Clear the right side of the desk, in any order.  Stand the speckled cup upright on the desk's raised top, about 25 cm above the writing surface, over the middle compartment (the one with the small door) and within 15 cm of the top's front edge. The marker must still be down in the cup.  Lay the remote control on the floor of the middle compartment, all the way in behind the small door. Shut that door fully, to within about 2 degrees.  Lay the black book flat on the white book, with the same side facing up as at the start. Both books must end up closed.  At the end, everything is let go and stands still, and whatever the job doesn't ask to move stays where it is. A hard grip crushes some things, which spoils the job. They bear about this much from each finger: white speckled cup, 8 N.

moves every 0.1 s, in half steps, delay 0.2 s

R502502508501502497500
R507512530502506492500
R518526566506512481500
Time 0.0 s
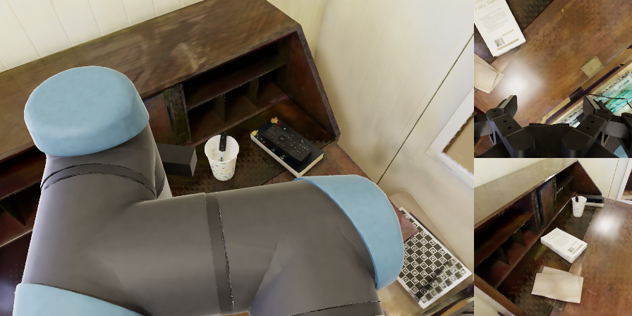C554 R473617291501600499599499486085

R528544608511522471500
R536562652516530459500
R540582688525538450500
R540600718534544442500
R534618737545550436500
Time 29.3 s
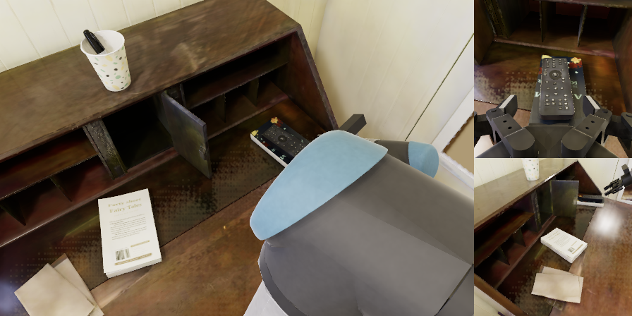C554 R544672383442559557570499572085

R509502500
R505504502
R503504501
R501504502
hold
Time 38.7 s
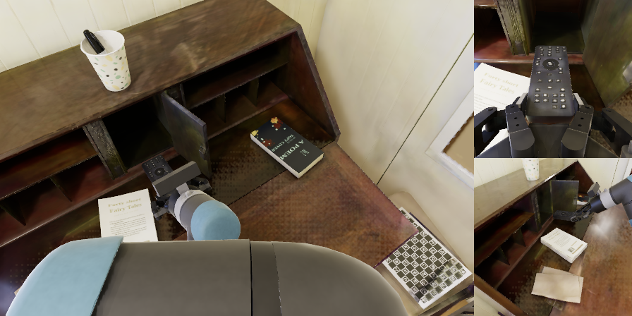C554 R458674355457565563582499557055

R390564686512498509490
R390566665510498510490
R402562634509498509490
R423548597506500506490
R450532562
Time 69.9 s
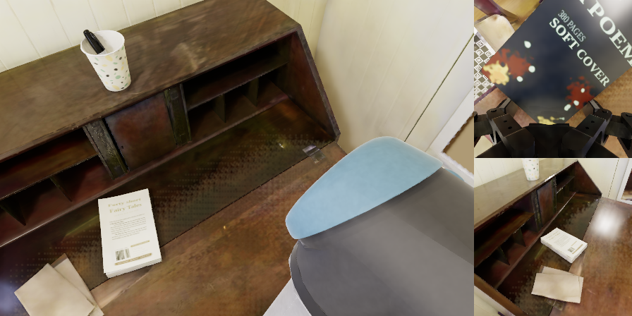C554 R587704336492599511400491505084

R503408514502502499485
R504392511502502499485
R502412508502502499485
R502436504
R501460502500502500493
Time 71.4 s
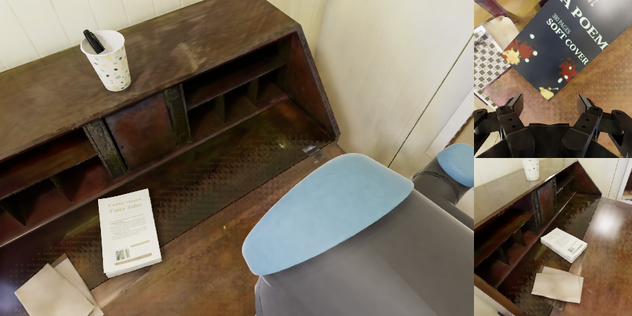C554 R588688338492599511401491507070

R500506488502500504500
R501512461503504514500
R500518422510512531500
R495520384520522548500
R489516355533532564500
R480504344547544572500
R478488348562556575500
R482468364573566570500
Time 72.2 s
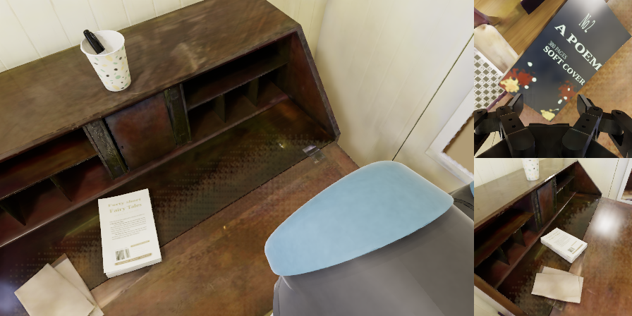C554 R588690326476595519404473513070

R492452386578572560500
R504442409576574547500
R516444430567568534500
R519454451552556524500
R517468468535538513500
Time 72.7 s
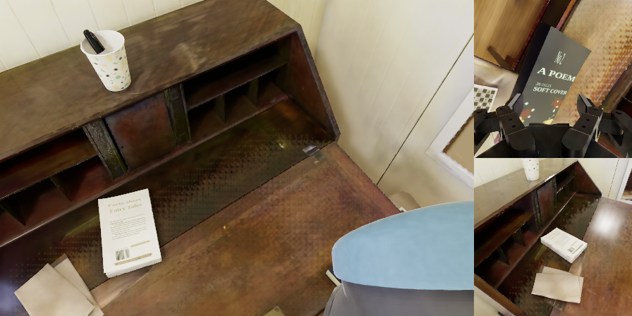C554 R586686306460569560426437524070

R510480481520524507500
R506490490511512503500
R502496495506506503500
hold
hold
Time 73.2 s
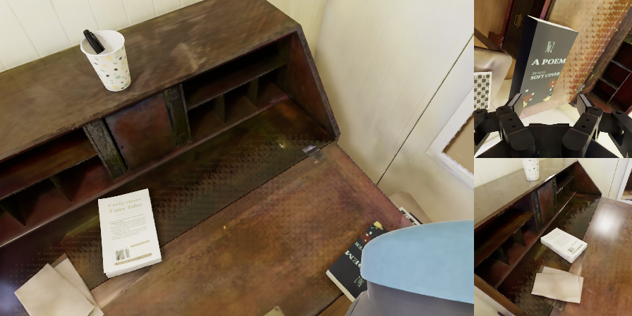C554 R588681301469554578436427525070

R497504499503500505500
R498514501503498514500
R498530501508494527500
R501546502512492543500
R504560503519490556500
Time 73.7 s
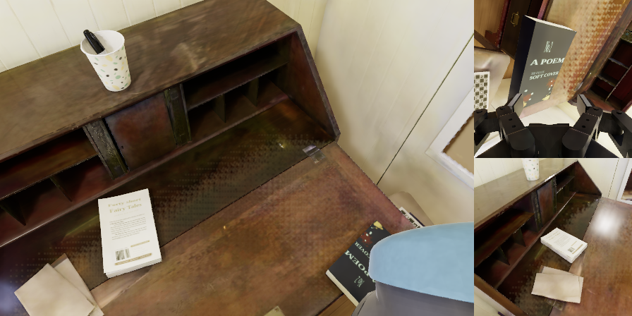C554 R588681301468552579437426524070

R505570502524488569500
R506578503528490576500
R506582503532492578500
R506580503532496578500
R506576503531498572500
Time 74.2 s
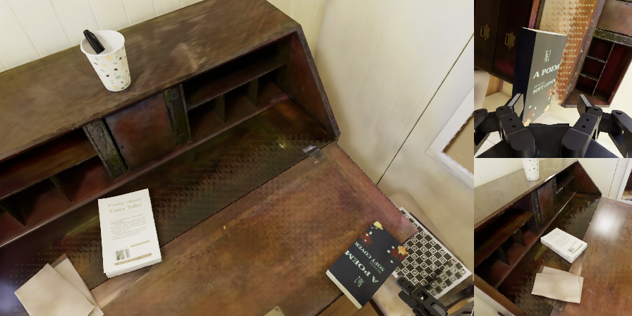C554 R587690301451531582463408512070

R505566502525500562500
R505552502519500547500
R504536503512500530500
R503522501507500517500
R503512501502500508500
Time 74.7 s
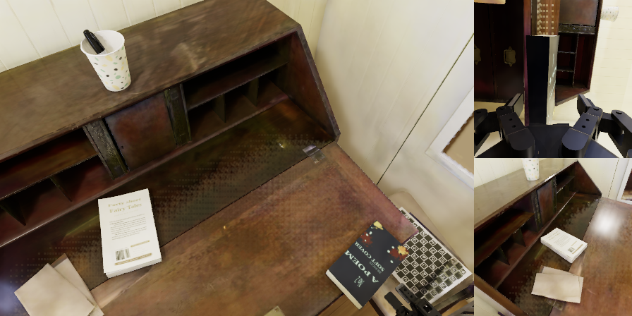C554 R588700301445500583497400498070

R503508501
R503504501
R503504501
hold
hold
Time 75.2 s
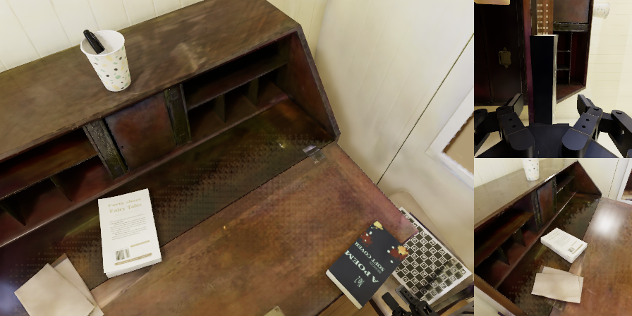C554 R588702302445495584503400496070

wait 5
R487498518
R466496551
R456494565
R460494556
R472494540
R483496523
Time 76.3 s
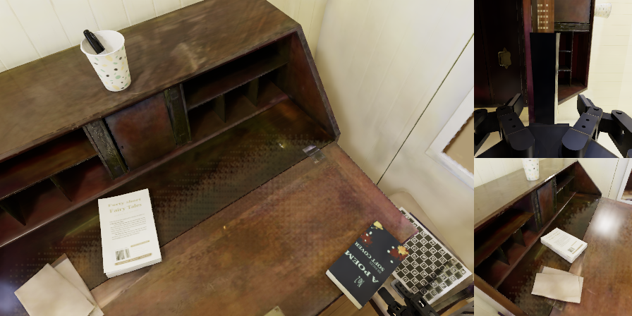C554 R586703306445495583503400496070

R492496511
R496496505
R499496503
hold
R500496500502500499460
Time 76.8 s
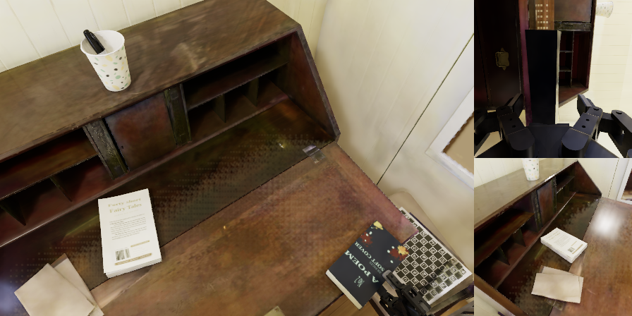C554 R583702310445495583503400496070

R500496500500500500460
R500496500500500500460
hold
R500498500500500500460
R500498500500500500460
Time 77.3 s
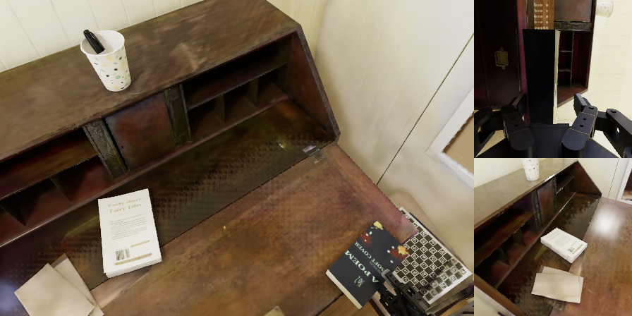C554 R583702310445495583503400496055

R500498500501500502465
R500498500501500502470
R500492500500500500473
R500488500500500500473
R499476503500500500473
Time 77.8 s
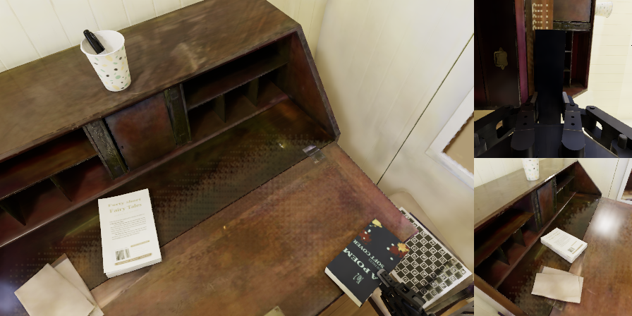C554 R583701310445495583503400496027

R497466504
R475436525
R452408545
R431392540
R417382527
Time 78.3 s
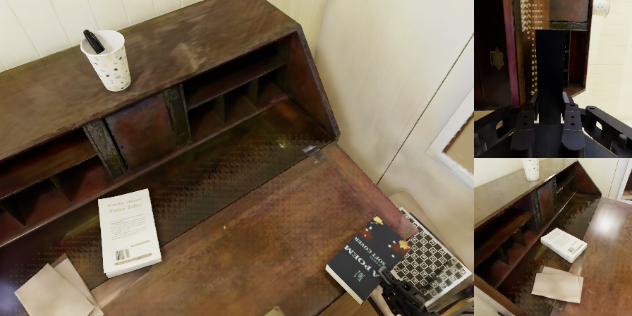C554 R582697311445495583503400496027

R408380512
R404380500
R426410495
R448440497
R470466496
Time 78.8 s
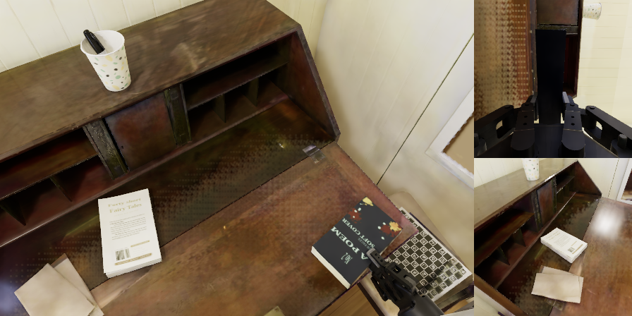C554 R570679315445495583503400496027

R486484499
R493492499
R497496499
hold
hold
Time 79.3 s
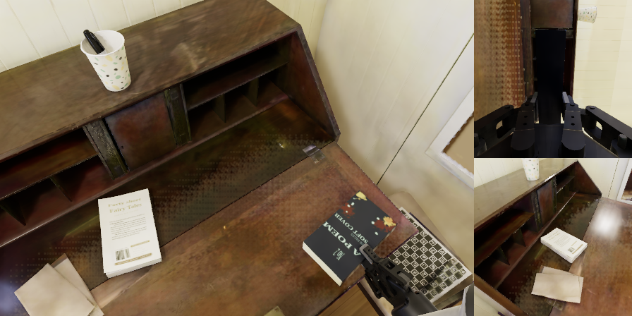C554 R565674314445495583503400496027

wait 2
R496502502499498498490
R484506513496492497490
R465508528495484496490
R439512547492474493490
R412514564488462491490
R385516582484452488490
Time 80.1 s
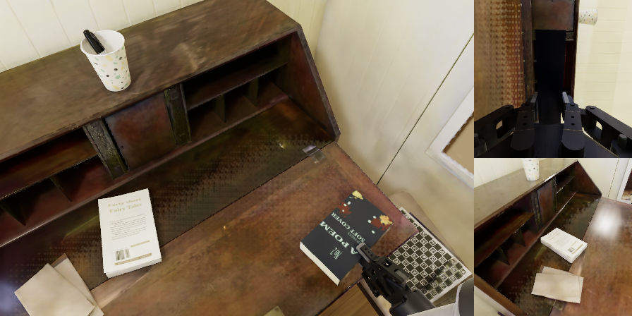C554 R563674316443496582503400497027

R358516594482444485490
R330516603482438480490
R303512606483432477490
R277506605486428474490
R252498598487426473490
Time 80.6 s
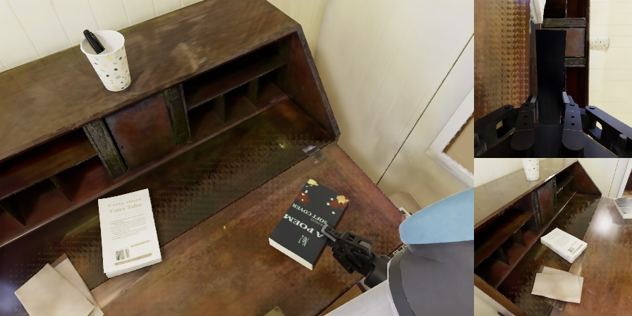C554 R545676328424506565496400505027

R305494573490444478490
R288488562495444478490
R272480550496444477490
R242472542498440476490
R290474529501452481490
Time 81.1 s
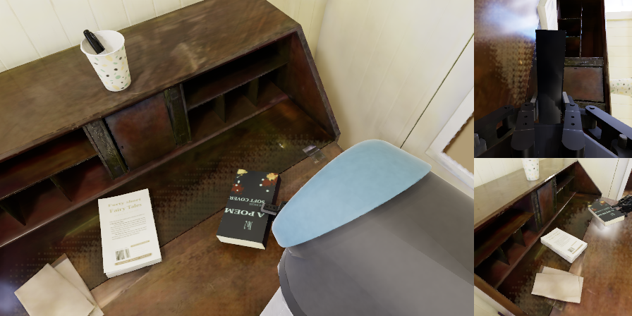C554 R512677340408520535482402508027

R276468516501452481490
R268462502504452482490
R252456486505452484490
R302462485505462488490
R306460475508464489490
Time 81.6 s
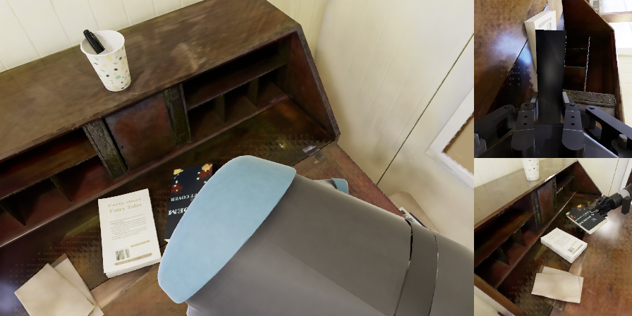C554 R478673344405530509470405502027

R317460466507466492490
R326460461507468492490
R345462460508472493490
R381468467506478494490
R421476477505486497490
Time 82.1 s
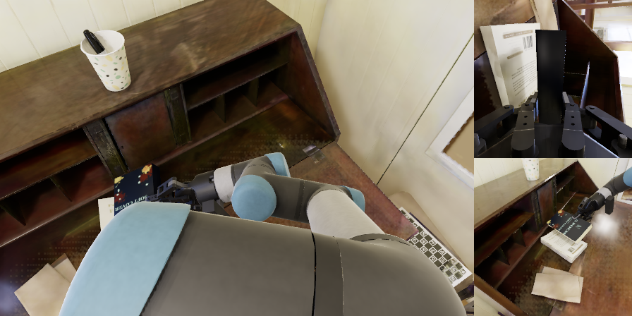C554 R448668339407535491465406494027

R453484489504492498490
R476488497
R488492502
R493494504
R496494505
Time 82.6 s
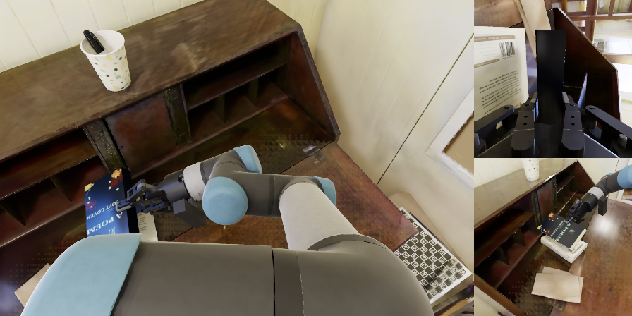C554 R436665335409537484464407490027

R496494505
R497496504
R499498503
hold
hold
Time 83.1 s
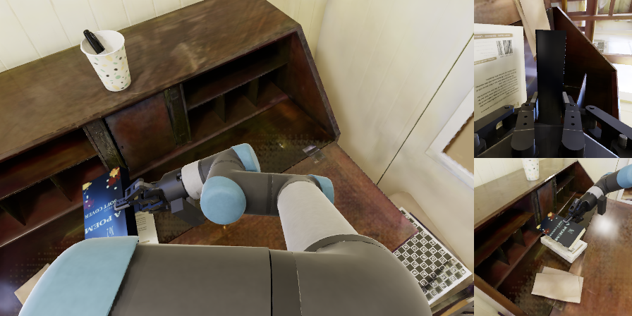C554 R436664336409537484464407489027

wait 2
R502514499
R502526499
R502532499
R502542499
R502548499
R504546498
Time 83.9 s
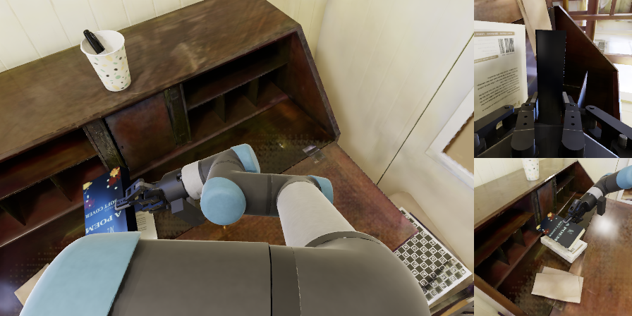C554 R436666336409538485464407488027

R504550498
R503552496
R503550496
R503542496
R503536496
